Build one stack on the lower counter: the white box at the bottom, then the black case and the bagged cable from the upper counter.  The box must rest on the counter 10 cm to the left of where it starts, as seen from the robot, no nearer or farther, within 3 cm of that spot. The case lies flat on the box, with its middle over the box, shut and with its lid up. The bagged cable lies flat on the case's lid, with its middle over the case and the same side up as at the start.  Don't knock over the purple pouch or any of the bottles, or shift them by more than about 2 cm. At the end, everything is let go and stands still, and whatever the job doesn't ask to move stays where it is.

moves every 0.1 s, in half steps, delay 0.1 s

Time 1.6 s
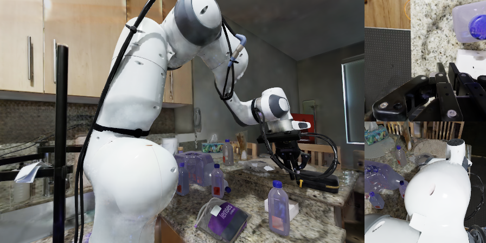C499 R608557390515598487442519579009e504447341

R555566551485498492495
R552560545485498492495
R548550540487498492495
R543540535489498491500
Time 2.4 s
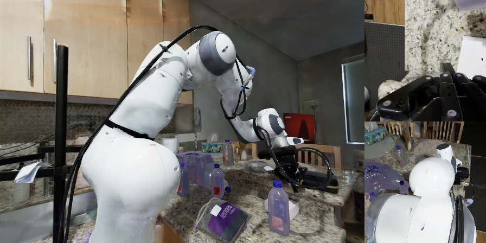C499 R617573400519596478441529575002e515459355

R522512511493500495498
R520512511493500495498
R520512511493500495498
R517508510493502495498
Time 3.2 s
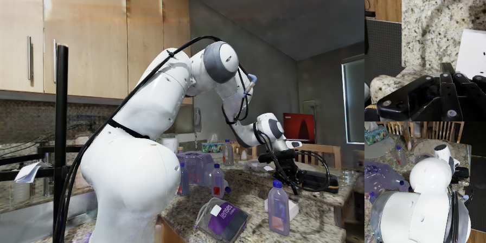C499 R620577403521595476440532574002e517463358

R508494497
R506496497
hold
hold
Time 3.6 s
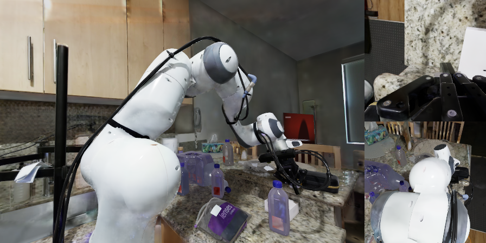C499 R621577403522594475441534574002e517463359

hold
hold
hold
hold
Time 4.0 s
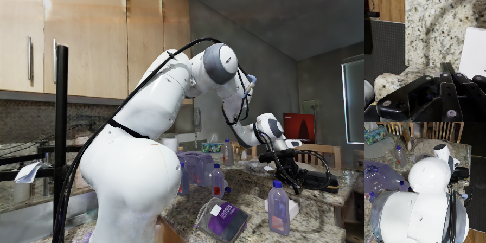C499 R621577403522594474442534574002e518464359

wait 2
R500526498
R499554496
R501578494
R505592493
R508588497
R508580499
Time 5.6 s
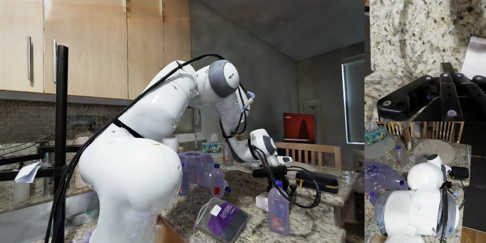C499 R614595411522594474435534568002e520471366

R465496537513494508498
R464496535513496508498
R464496533513496508498
R466496531513498508498
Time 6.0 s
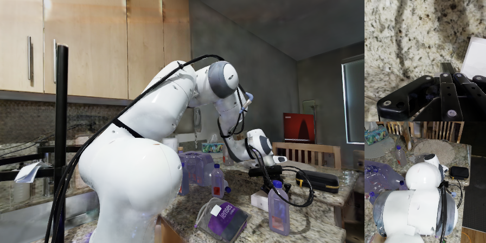C499 R611596415521595476433532567002e519471366

R467494527511498509498
R469494526511498507498
R469494524511498507498
R469494526511500507498
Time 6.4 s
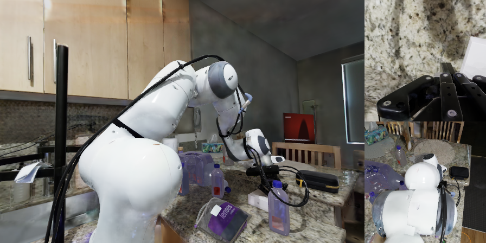C499 R609596418520596478433530568002e519471366

R471494522511500507498
R474492518509500507498
R480492513509500505498
R481492511509500505498
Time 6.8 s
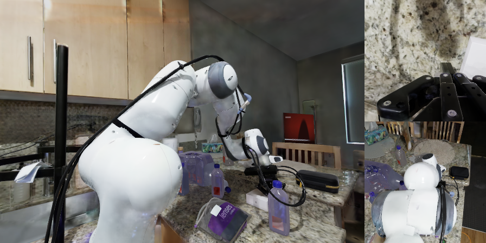C499 R608596419519596479433528568002e519471367

R481492511509500505498
R481492511509500505498
R483492508507498505498
R488494502504498503498
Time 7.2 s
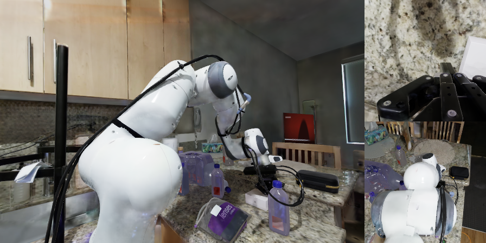C499 R606596421518597481433526569002e519471366

R494498499
R497500496
R502502498
R504504497
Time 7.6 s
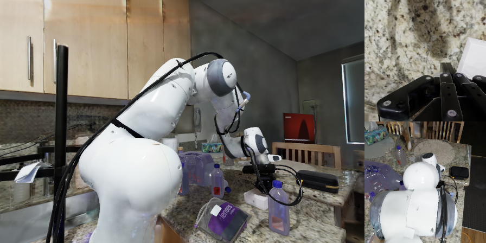C499 R605595421516597482432524569002e518469366

R504502499
R504502499
hold
hold
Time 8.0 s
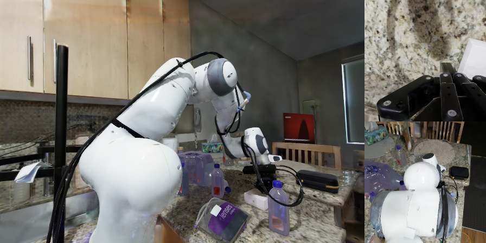C499 R605595421516597483432524569002e518469365

R511472492
R520444485
R526400482504510499498
R525364478508520499498
R520342481512530498498
R516334484514536498498
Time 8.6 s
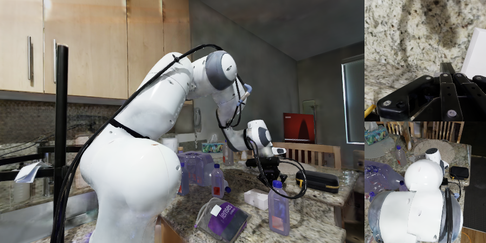C499 R609583420517598486436522573002e517464361

R522340483514544498498
R530350482516548500498
R546382482516552500514
R560410480518554500507
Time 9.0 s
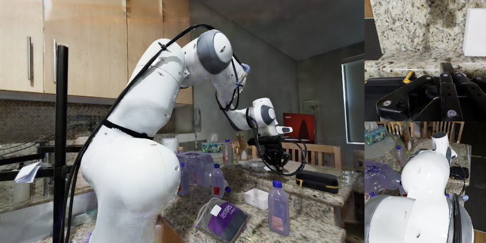C499 R614559418517598493451514586003e512457354

R568444481516554500520
R572466482516554500511
R577484486516554500528
R585496489518554500519
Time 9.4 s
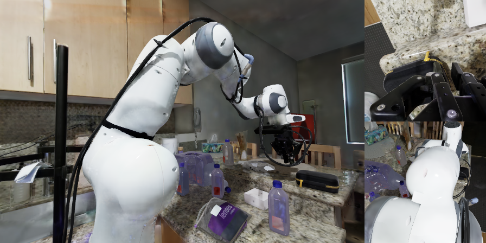C499 R623547414518598501474504596022e513456351

R595506489518554498529
R604510490518554498525
R584512497512540496516
R579514502512536496522
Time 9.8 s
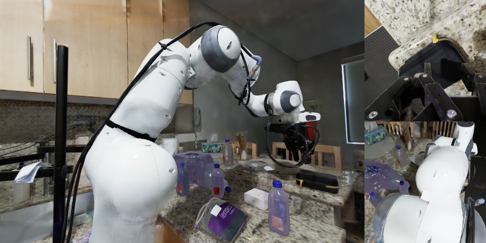C499 R634546411519598506498494600049e517459351

R572512507510532497515
R568510507510532497514
R561510504508528497505
R555510505508524497511
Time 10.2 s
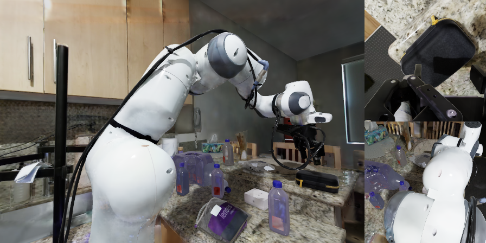C499 R642547410521597509512488599068e522462352

R547510506506520497511
R543510506504518497509
R539508505504516497500
R537508505504516497500
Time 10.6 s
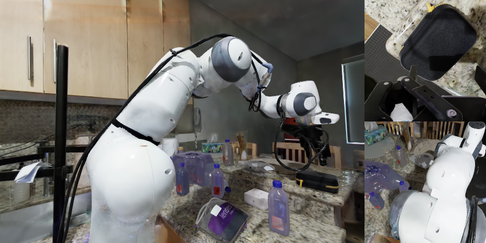C499 R647547409523597511519484597079e524465352

R535510505504516497500
R535510505502516498500
R527510506500512500500
R523510509500508500500
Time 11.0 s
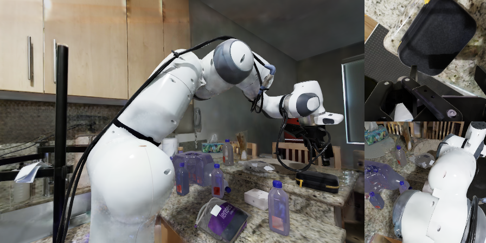C499 R650547408524596512524482595079e526466352

R517510510500506500500
R513510508498506500500
R511508507
R511508507
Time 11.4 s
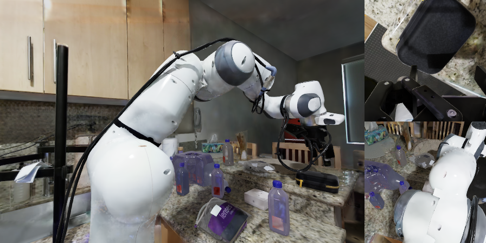C499 R651547408525596513525481595079e526467353

R509508507
R506508503
R500504502
hold
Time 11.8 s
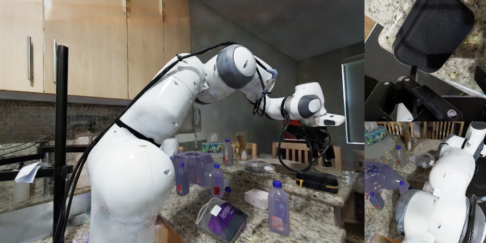C499 R653548409525596512527481594079e527469354

R496496499
R496496497
R496498497
R496500497
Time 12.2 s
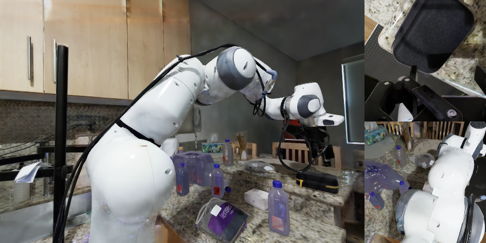C499 R653548410525596511528482594079e528470354

R496500497
R496500499
R496500499
R496500499
R522510485502502500500
R547522474502506500500
R549522475502506502500
R565538473504508501500
R572550478504508501500
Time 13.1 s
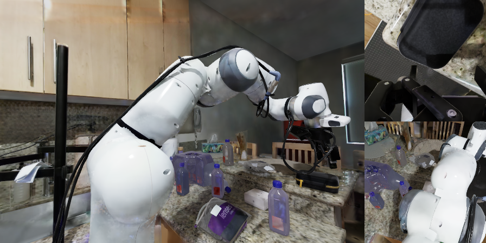C499 R656550406525596510530483594079e530472354

R573554484504506499500
R557572492
R543586502
R529570508
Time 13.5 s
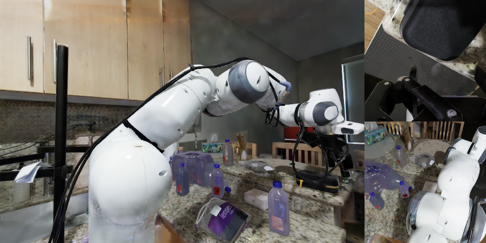C499 R663558401524597509534483593079e536480354

R512560513506506499500
R495548511506512501500
R475530507507522507500
R454518506508528511500
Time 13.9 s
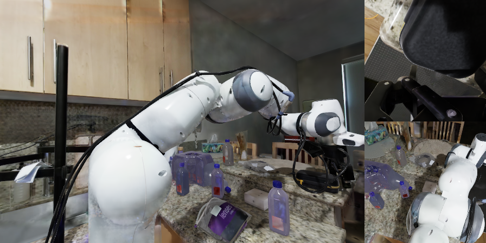C499 R663568401521597508537484591079e538484355

R444510501504536516500
R433502497502540518500
R427498494501546522500
R425496494501548522500
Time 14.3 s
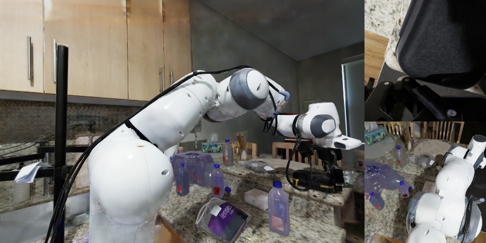C499 R657571402516599505553487584079e536483356

R425498494503550520500
R431498495504546516500
R441498496504538512500
R445498497503532508500
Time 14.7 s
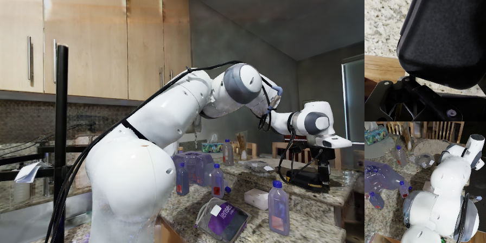C499 R648571402509600502572492569079e533479358

R451498498505528505500
R456498500505526505500
R462498501504522503500
R468496500506520501500
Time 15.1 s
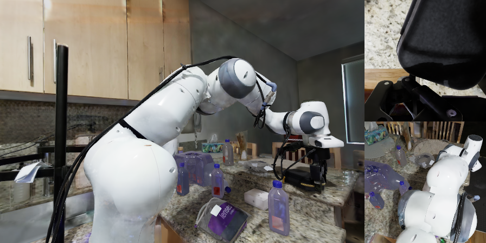C499 R643571401506600501581494558079e530476359

R470498502506518499500
R470498504506518499500
R476498505506514497500
R485498506506510497500
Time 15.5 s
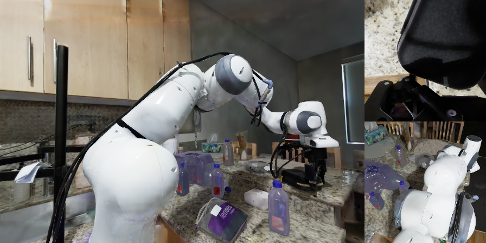C499 R639571401505600501586495551079e528473359

R491498505506506497500
R494498503506504497500
R496498503506502497500
R497498504506502497500
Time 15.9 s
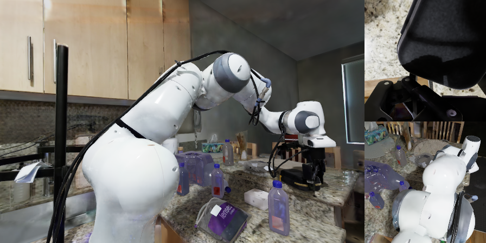C499 R638571401505600501587495549079e527472359

R497498504
R497498504
R498498502
hold
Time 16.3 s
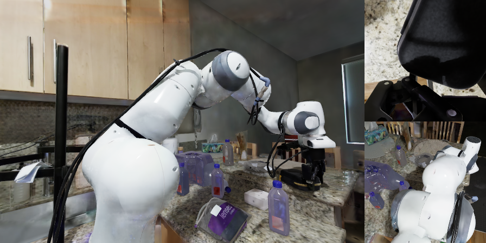C499 R638571402506600503588493547079e526471359

hold
hold
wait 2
R510490487509490493500
R521478473518482487500
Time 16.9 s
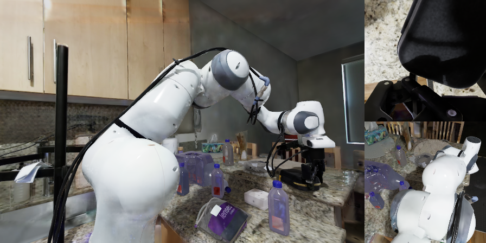C499 R638570402507600504588493548079e525470358

R520468457528476482500
R517462445534472479500
R502464453536470479500
R488470467536468479500
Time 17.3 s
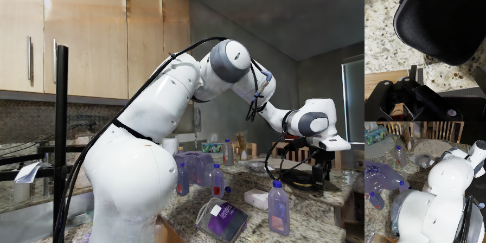C499 R643567397515597517581478554079e524466353

R478478485535466477500
R473484496533466477500
R471488498533468475505
R473490498533468475505
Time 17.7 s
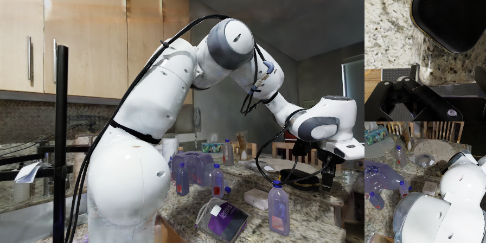C499 R642564394521590538568458560079e523459344

R475488497533468475505
R477486495533468473500
R479486497533468473500
R480486499533468473500
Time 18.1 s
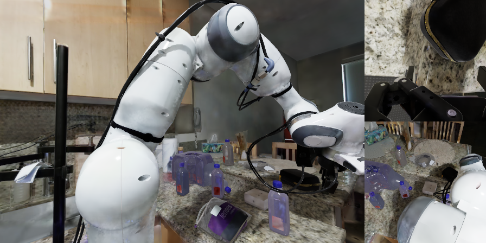C499 R638564394525579556553440560085e522457337

R478486505535468475500
R479484509537466475500
R481484511537466475500
R483486512537466475500
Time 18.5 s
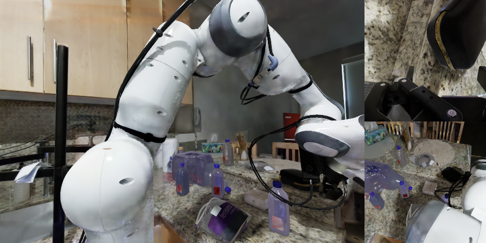C499 R634564394524565572536425556085e523456332

R488490516535468475500
R492496517535472477500
R496498517530476480500
R498500518530478482500
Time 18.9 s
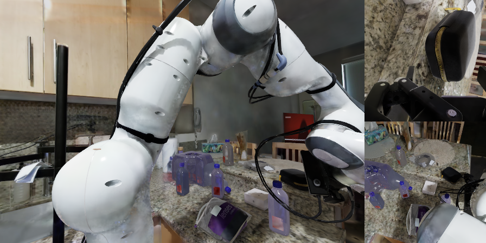C499 R630563395519551584520414547085e525457328

R500498518530478482500
R504496518528478482500
R513494510520486487500
R521494507515492492500
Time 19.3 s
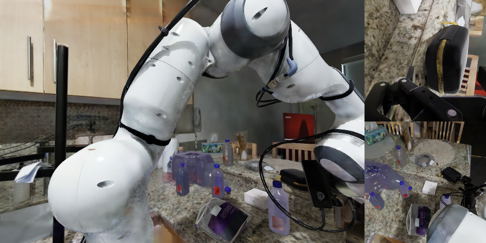C499 R626564397513540591509408539085e528460325

R523490507511496494500
R523488507509496495500
R521488505508496497500
R521490503508498497500
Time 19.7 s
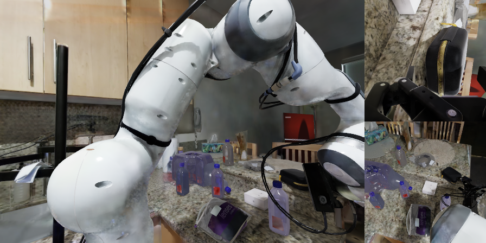C499 R627564398513537592506407537085e530461325

R518494502506498497500
R512500500
R506502501
hold
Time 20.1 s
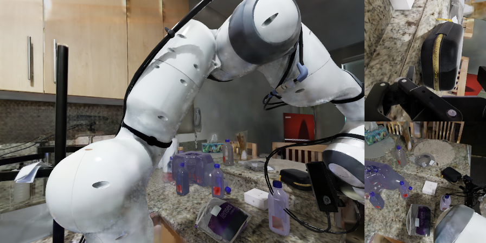C499 R629563398513534593505406534085e531463324

hold
hold
R496498499
R496498497
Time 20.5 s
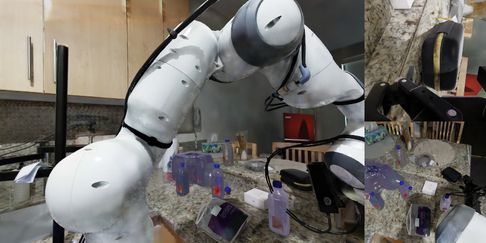C499 R630563399512534593504406533085e532463324

R496498497
R496498497
R496498497
R496498497
R496498497
R497504508498514500500
R496512519498530500500
R498518533498530500500
R496524545498522502500
R498524549496512503500
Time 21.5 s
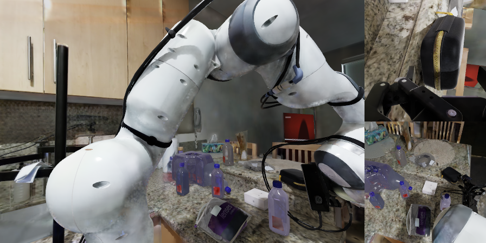C499 R630564401521533592507406532085e531462325

R508520543496510501500
R512518531498508500500
R515516520498508500500
R518516512498506500500
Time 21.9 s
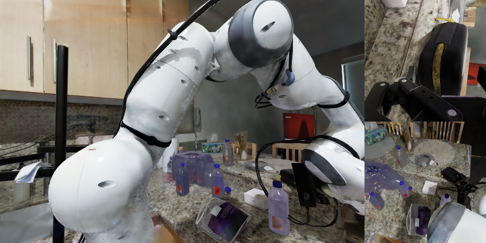C499 R629565407522534591509406533085e530462327

R517516508498506500460
R517516506500506500460
R517516506500506500460
R517516508500506500460
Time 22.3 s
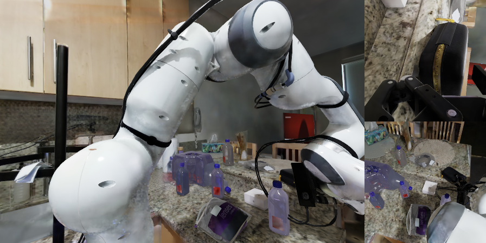C499 R629565407522534591509406533069e531462327

R515512508500506498460
R511510509498504498460
R507508505498502500460
R502508502
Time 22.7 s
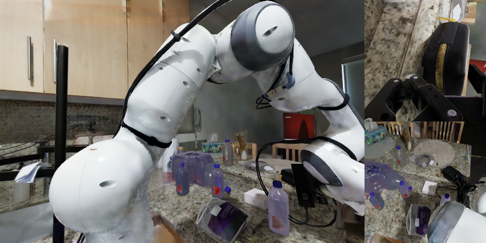C499 R631566408525533591509406532064e531463328

R500508498
R497508496
R497508496
R497496496
R497484496
R497476496
R497468496
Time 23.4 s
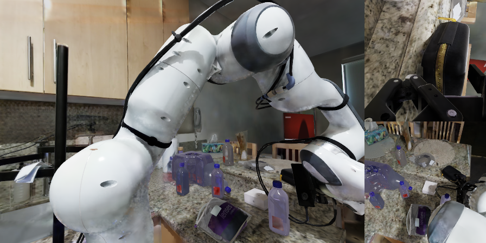C499 R631566408525534591509406532064e532463328

R496468497
R494470497
R492470497
R492470497
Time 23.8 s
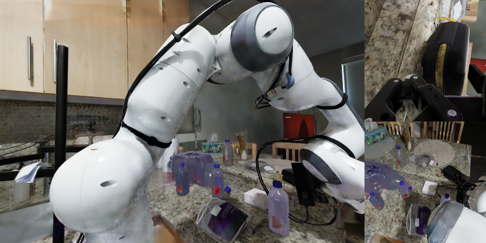C499 R632566408526534590509406533064e531463328

R492470497
R492470497
R490472499
R490476499
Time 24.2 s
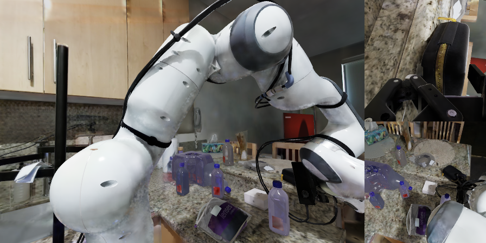C499 R632565408526535590510406533064e531463328

R488484498
R488492498
R490500499
R494502499
